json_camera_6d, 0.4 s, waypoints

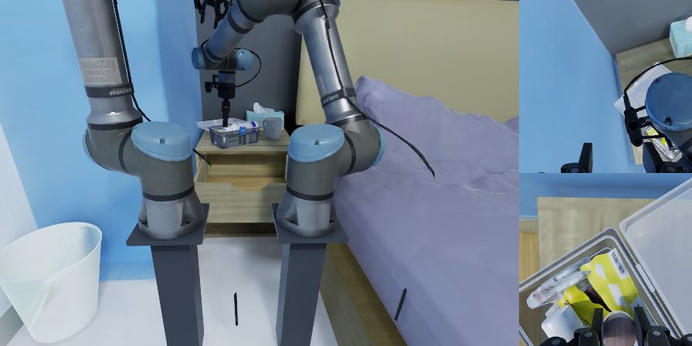R -155 -223 1204, -10 92 39, -12 -40 91, 29. L -188 -561 997, -28 59 76, 93 35 8, 47. Camera 375, 3 -92 -40
{"right": {"position": [-0.155, -0.223, 1.204], "rotation": [-0.988, -0.043, -0.148, -0.119, -0.396, 0.911], "gripper": 0.029}, "left": {"position": [-0.188, -0.561, 0.997], "rotation": [0.216, -0.729, 0.649, 0.934, 0.348, 0.080], "gripper": 0.047}}

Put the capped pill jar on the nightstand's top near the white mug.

{"right": {"position": [-0.155, -0.262, 1.187], "rotation": [-0.988, -0.043, -0.149, -0.120, -0.401, 0.908], "gripper": 0.000}, "left": {"position": [-0.188, -0.561, 0.997], "rotation": [0.216, -0.729, 0.649, 0.934, 0.349, 0.080], "gripper": 0.047}}
